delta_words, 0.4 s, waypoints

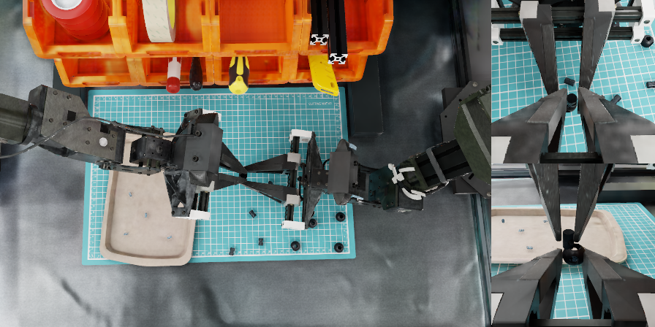R 26 728 117, -99 2 10, 10 -1 100, 14. L 13 702 114, 81 59 -8, -10 0 -99, 6. Camera 800, 3 98 18, 100 -3 0

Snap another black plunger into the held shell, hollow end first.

R up 1 near 2 tipaway 0 close 14 L right 1 up 8 away 2 ccw 1 tipleft 1 close 6
